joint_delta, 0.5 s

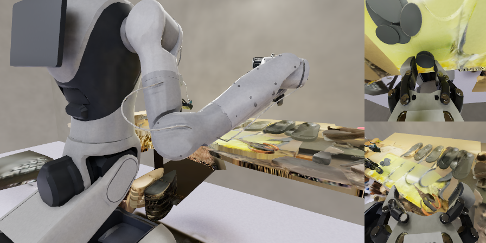R joints -106 -69 149 -117 -13 -47 76, 352 -444 193, 88 37 -30, 37 -93 -5, 126. L joints 12 -81 9 -81 -14 54 -55, 416 -19 33, 14 -3 -99, -24 -97 0, 41. Camera -410 -588 235, 83 54 -17, 54 -84 -1

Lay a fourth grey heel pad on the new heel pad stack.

L502494509507480498519487
